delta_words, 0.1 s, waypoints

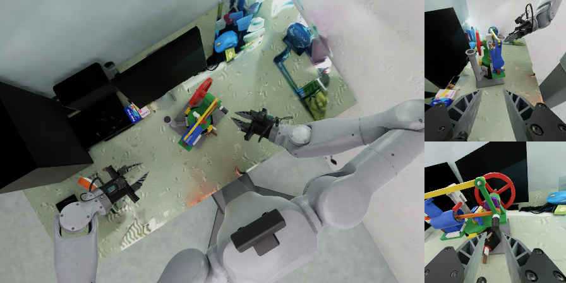R 89 982 138, -82 40 41, 55 35 76, 24. L -230 904 -54, 61 58 54, 67 0 -75, 34. Camera 1154, 0 100 4, 100 0 0

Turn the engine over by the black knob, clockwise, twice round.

R left 1 tipaway 1 close 1 L up 1 tipaway 0 open 1
